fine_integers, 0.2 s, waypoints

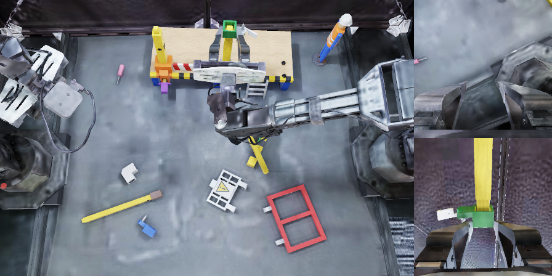R 247 -43 233, 100 -6 0, 6 100 0, 28. L 90 330 212, 0 0 -100, -88 48 0, 41. Camera -177 20 787, 31 -1 -95, -3 -100 0
24662,-4307,23261,468,15657,-513,2792,9011,32964,21232,15969,-27046,2,4124

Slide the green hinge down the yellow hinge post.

24570,-4273,22395,323,15584,-389,0,9017,32993,21222,16042,-26895,-36,4234
